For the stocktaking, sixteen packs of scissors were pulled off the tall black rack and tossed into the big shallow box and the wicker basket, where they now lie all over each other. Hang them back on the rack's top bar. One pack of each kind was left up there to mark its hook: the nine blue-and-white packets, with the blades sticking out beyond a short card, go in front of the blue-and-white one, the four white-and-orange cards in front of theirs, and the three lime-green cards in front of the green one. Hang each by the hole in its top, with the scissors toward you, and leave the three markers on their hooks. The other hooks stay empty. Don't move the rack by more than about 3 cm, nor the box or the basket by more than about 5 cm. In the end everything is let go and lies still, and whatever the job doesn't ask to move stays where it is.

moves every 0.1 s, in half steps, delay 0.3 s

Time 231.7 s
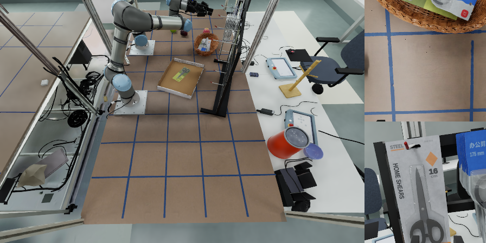C561 R550633542595515472470513405031 L503663617500600500500500400088

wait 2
R502500502502500502500
R506502502504498504500
R512504500508496506500
R518508498514494512500
R520514496520494516500
R522524492528494524500
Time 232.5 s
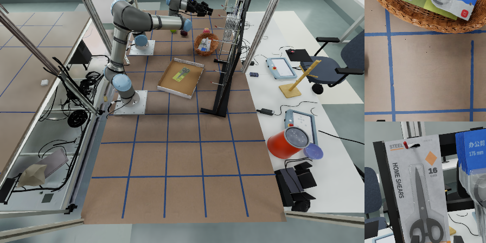C561 R550633543595516473470514406031 L503663617500600500500500400088

R518534488535496529500
R512546480543498537500
R500558472549502543500
R483570464553508551500
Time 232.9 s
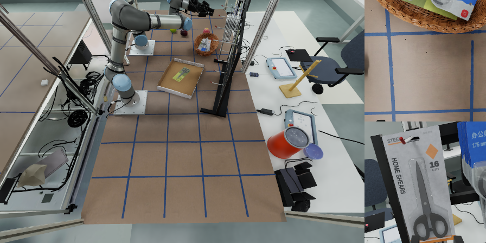C561 R553634542594525477472520406031 L503663617500600500500500400088

R463582455557516557500
R439590445561524563500
R415596437563534567500
R389598430563544571500
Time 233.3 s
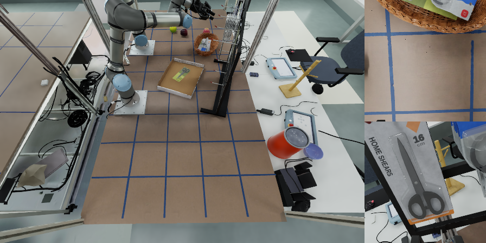C561 R553641539587546484466533412031 L503663617500600500500500400088

R367598424561552575500
R345592423559560577500
R329584423555566577500
R317572425549572575500
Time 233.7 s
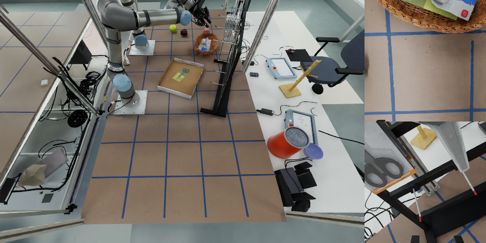C561 R542653531568572488444542429031 L503663617500600500500500400088

R311560429543574571500
R311546435535574567500
R319536443529570563500
R333524453523564558500
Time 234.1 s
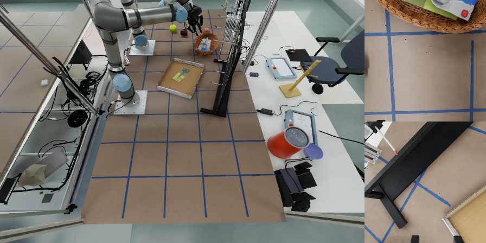C561 R522663522539592493416532457031 L503663617500600500500500400088

R355516463519556550500
R381510472513546540500
R414506480508534528500
R446504487504522518500
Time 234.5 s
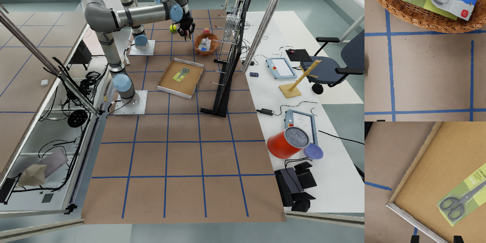C561 R501667515513599497402512486031 L503663617500600500500500400088

R468502493502514510500
R484502496502508506500
R492502498
hold
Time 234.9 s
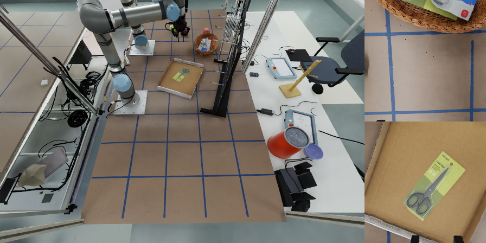C561 R491667513501600499400501500031 L503663617500600500500500400088

hold
hold
hold
hold
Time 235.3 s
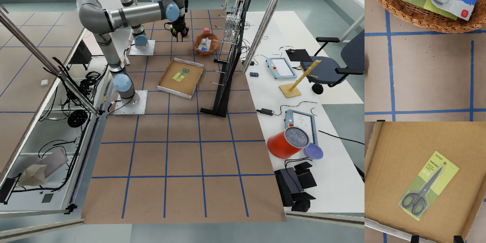C561 R490667513500600500400500502031 L503663617500600500500500400088

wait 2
R506510502
R516542506500508498500
R528588510500518500500
R540644511500532500500
R544696511500544500500
R540740507500554502500
R528770500500562502500
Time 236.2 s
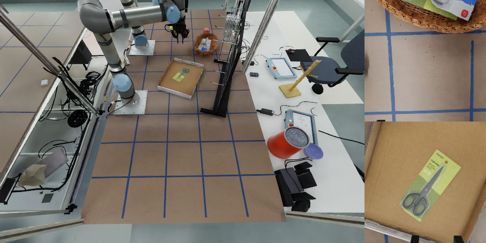C561 R492673514500600500400500506031 L503663617500600500500500400088

R516714498500550502500
R500720490500552502500
R484718484500552502500
R470722479500556502500
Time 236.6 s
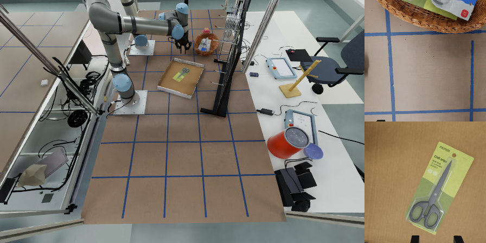C561 R497702514500600500404500528031 L503663617500600500500500400088

R458712475500554500500
R454682475500548500500
R460636479498536500500
R472588484498524500500
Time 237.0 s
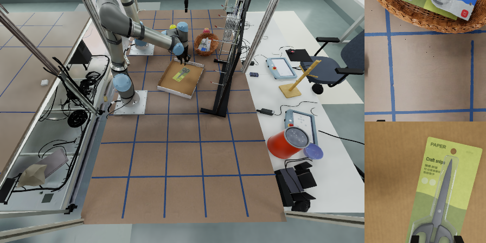C561 R495727513499600501412499548031 L503663617500600500500500400088

R482552488498514500500
R490526494500508500500
R496514496
R498506498
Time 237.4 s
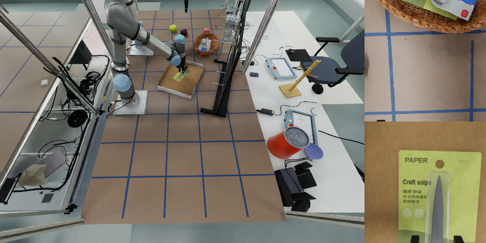C561 R491743510499600500420499560031 L503663617500600500500500400088

R500504500
hold
hold
hold
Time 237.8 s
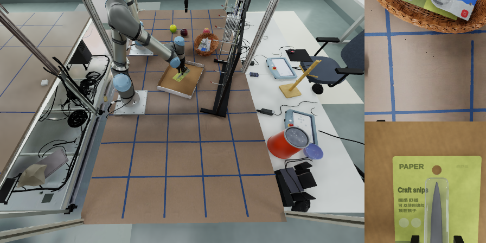C561 R490744510499600500421499562031 L503663617500600500500500400088

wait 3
R500502500
hold
R498506500
R498506500
R498508498
R498508498
R498510498
R498510498
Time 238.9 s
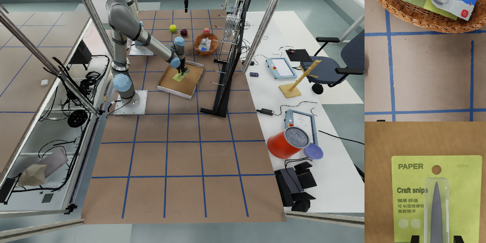C561 R490745510499600501421499562031 L503663617500600500500500400088

R498510498
R498510500
R500510500
R500510500
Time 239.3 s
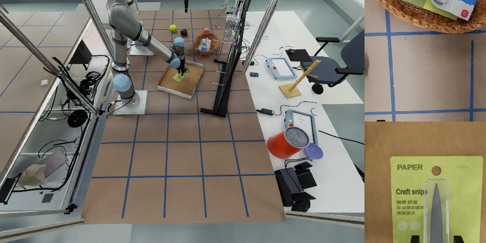C561 R490746510499600501421499562031 L503663617500600500500500400088

R500508500
R498506500
R498504498
hold
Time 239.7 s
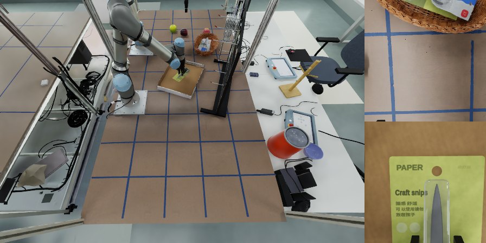C561 R490747510499600501421499562031 L503663617500600500500500400088

hold
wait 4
R500498500498500500469
R500498500498500500469
R500498500498500500469
